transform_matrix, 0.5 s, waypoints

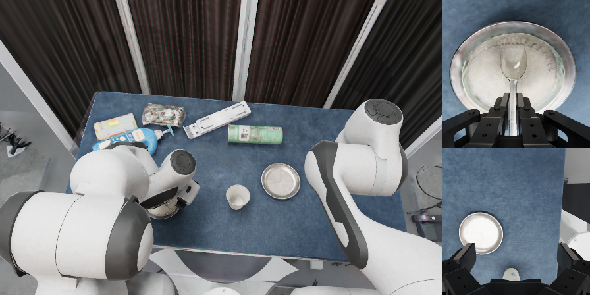R 329 -254 306, -1 1 -100, -100 2 1, 85. L 340 238 70, 6 32 -95, -92 39 7, 7. Camera -46 34 1172, 46 1 -89, 6 -100 2
right matrix: -0.025 -1.000 -0.014 0.329 -1.000 0.025 0.007 -0.254 -0.007 0.014 -1.000 0.306; gripper: 0.085
left matrix: -0.392 -0.918 0.060 0.340 -0.864 0.390 0.317 0.238 -0.315 0.072 -0.946 0.070; gripper: 0.007

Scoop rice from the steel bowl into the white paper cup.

left matrix: -0.386 -0.921 0.057 0.338 -0.868 0.383 0.317 0.236 -0.313 0.072 -0.947 0.071; gripper: 0.000
